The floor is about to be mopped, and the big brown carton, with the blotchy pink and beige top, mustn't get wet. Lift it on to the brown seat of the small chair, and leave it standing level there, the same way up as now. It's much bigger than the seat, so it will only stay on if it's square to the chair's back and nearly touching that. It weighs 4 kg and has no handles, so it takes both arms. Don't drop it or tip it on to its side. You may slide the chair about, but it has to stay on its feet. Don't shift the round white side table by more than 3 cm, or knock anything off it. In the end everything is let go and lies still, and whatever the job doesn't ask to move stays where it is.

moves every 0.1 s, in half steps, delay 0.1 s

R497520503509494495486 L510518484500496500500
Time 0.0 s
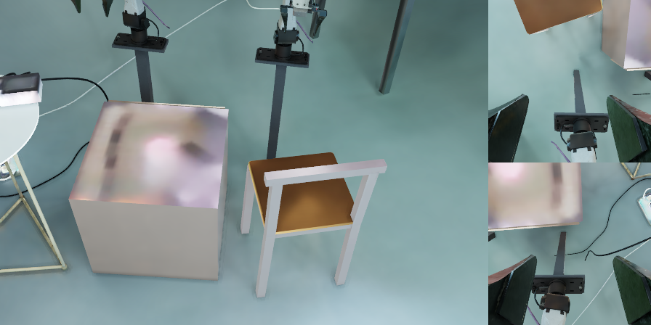C547 R390731616492589455401497511087 L555729597497589454400502509087

R491542505518490490486 L521534466498492501500
R490566507526482484476 L531552449496490501500
R487582512533478477484 L539558436494488500500
R496566514525480480490 L532544440492490500500
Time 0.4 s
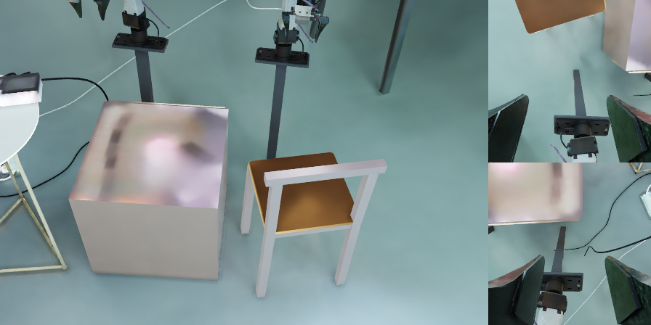C547 R388736616496592461400500508064 L558735595498590456400501506087

R499562517522478475484 L533542436490490501500
R500562521522476470485 L536544433488490502500
R499560519520478471490 L534544440488490502500
R499570519523476466485 L535552435489490503500
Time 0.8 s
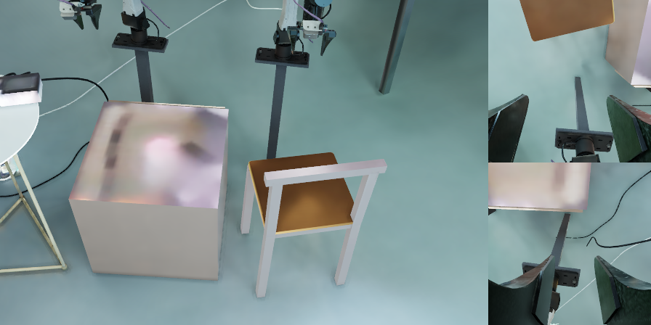C547 R384748617509596472400509501045 L564744586501589454400502500087

R503572522520476463485 L536552433487490504500
R503564522518478463490 L535548435487490504500
R503570524515480460484 L534552433487490504500
R503572522512480457485 L533552429485492505500
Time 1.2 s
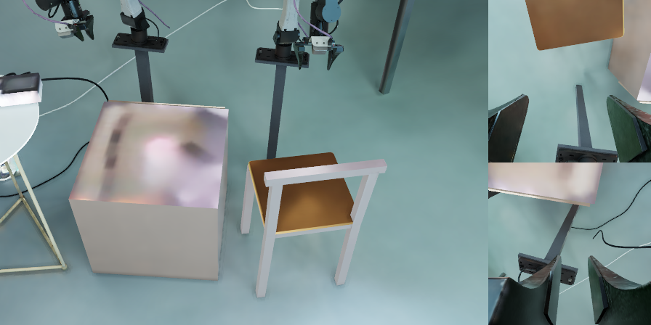C547 R381757618522596481402521494028 L569751580504588452400502496087

R505568524510482457491 L530548434485492507500
R502572520508484456485 L532550434483492507500
R503574518503484455485 L532550434483492507500
R500574515499486454494 L531550436483494507500
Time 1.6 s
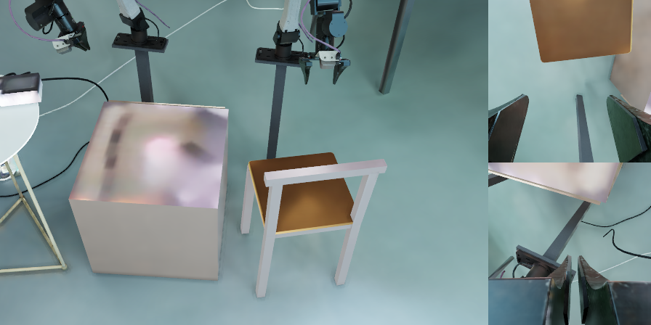C547 R379769620538592488408537490004 L574760572506586449400502491087

R500578513495490456500 L531550436481494508500
R500578513490492455500 L529550437481496506500
R502580512489494455500 L531550436479496506500
R507554508489494464500 L520534448483498505500
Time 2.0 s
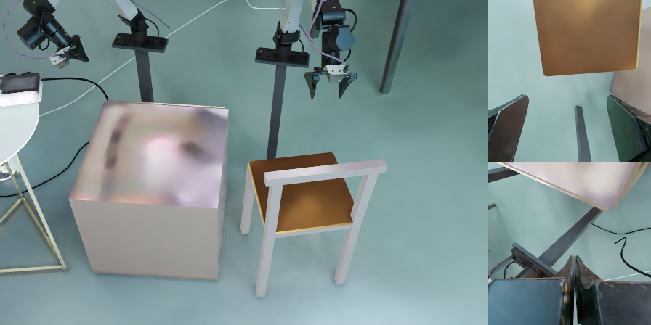C547 R376783623554583490416553487000 L580768565507583445401500487087

R509554508487496464500 L522536449481498506500
R509556510485498463500 L524538447480498504500
R507572515483502459500 L529550443478496504500
R511556515489504464500 L522542454483496505500
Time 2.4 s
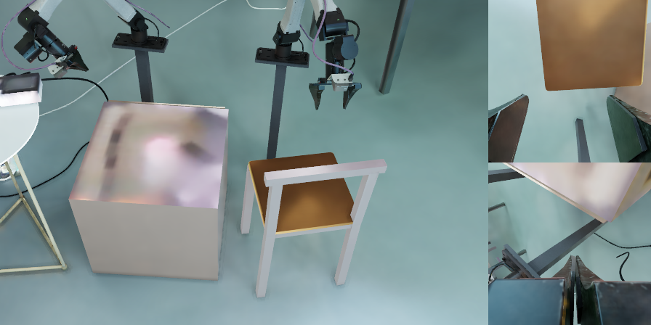C547 R373795624566574486425563481000 L585775559509579440401500485087

R512554513483504465500 L523542451480498504500
R511554509477506467500 L529538443475498501500
R512564511476508463500 L534546440473498500500
R511574515474512462500 L538558440471496500500
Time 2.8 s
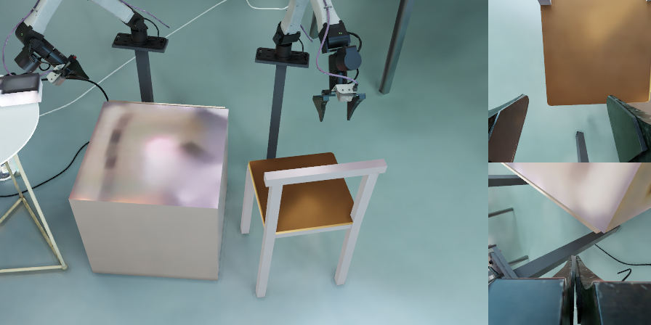C547 R371805625572566481431569477000 L588782554511576436401500483087

R510574514470514463500 L540560438468498499500
R511560509469514468500 L538548438468498499500
R511560507466516471500 L540542433463498496500
R507560504463518474500 L542542431461500495500
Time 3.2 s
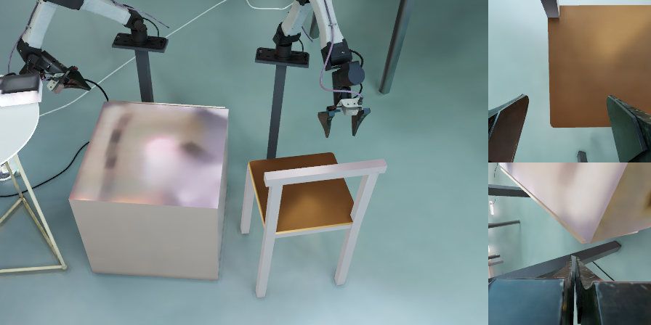C547 R370819629578554469438574472000 L594793549514570430402500481087

R506552500466516477500 L538536438461500495500
R501554498463520480500 L538540440460500493500
R496554495460522485500 L539538442458500492500
R496544493464520486500 L534526446460502493500
